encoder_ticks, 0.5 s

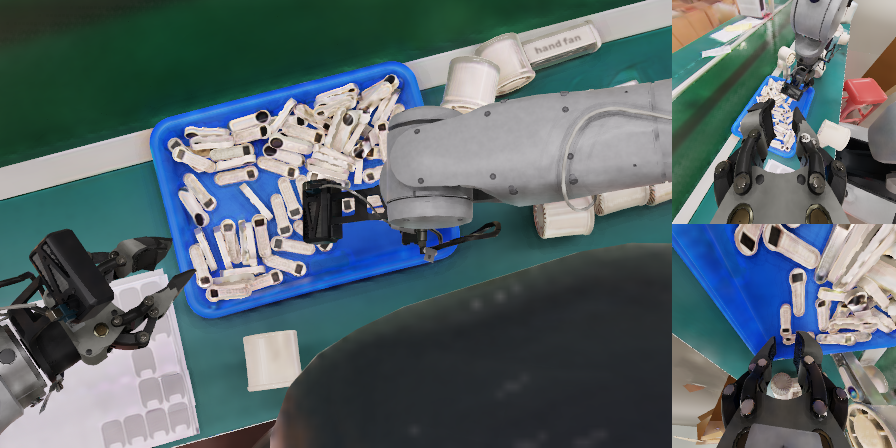R joints -5 -63 -24 -97 -20 3 64, 337 -87 43, 3 0 -100, 97 -23 3, 25. L joints 111 -26 -91 -120 48 -40 3, 310 162 255, 35 -89 -29, -93 -37 0, 21. Camera 183 42 1022, 16 -4 -99, -26 -96 0
1992,1328,1774,944,1825,2081,2777,25,3311,1754,1014,678,2599,1592,2080,21

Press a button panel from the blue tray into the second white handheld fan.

1972,1317,1765,972,1811,2075,2757,24,3311,1754,1014,678,2599,1592,2080,22
